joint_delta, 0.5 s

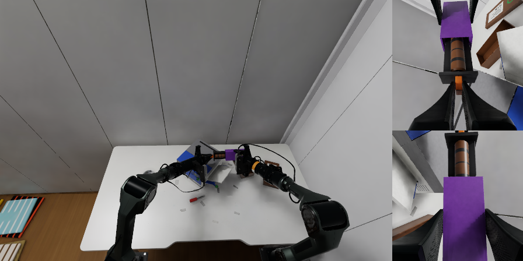R joints 6 96 -47 -60 -24 -33, 432 -177 212, 75 46 -48, 51 7 86, 50. L joints -26 122 -69 47 -45 34, 442 -45 195, 50 -84 -21, -48 -7 -87, 8. Camera -84 59 985, 67 -3 -74, -3 -100 2

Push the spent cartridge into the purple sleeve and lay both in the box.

R550512490551508472489 L473504482488506503492
